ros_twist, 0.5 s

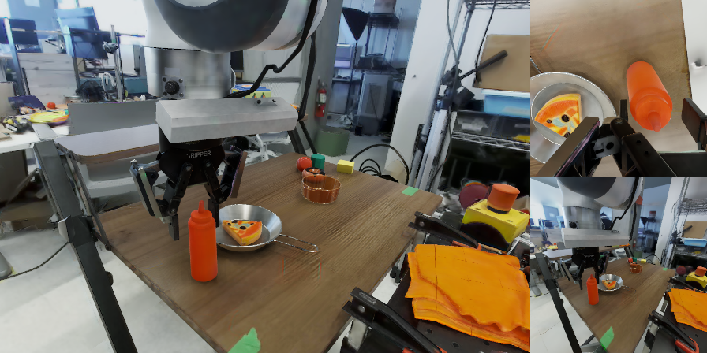R 556 219 75, 0 0 -100, 19 98 0, 54. Camera 262 423 293, 61 -70 -38, -74 -67 6

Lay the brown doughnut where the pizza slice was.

twist: {linear: {x: 0.001, y: -0.055, z: 0.126}, angular: {x: -0.01, y: 0.00, z: 0.00}}
gripper: {position: 0.083}
